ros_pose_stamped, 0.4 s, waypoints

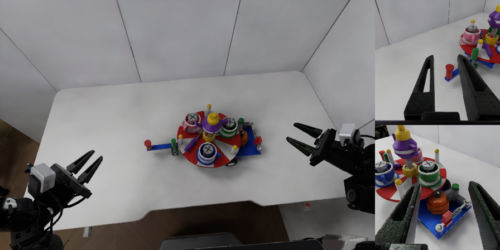R 303 -266 208, 68 73 -6, 73 -68 1, 49. L 268 286 219, 78 -63 0, -63 -78 0, 24. Camera 73 61 688, 51 -5 -86, -9 -100 0
right_pose: {position: {x: 0.3033, y: -0.2655, z: 0.2075}, orientation: {x: -0.667, y: -0.293, z: -0.630, w: 0.270}}
right_gripper: {position: 0.0489}
left_pose: {position: {x: 0.2681, y: 0.2858, z: 0.2195}, orientation: {x: 0.668, y: -0.235, z: 0.665, w: 0.237}}
left_gripper: {position: 0.0235}

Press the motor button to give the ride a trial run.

right_pose: {position: {x: 0.2765, y: -0.2781, z: 0.2195}, orientation: {x: -0.663, y: -0.245, z: -0.662, w: 0.250}}
right_gripper: {position: 0.0499}
left_pose: {position: {x: 0.2682, y: 0.2858, z: 0.2194}, orientation: {x: 0.668, y: -0.235, z: 0.665, w: 0.237}}
left_gripper: {position: 0.0232}
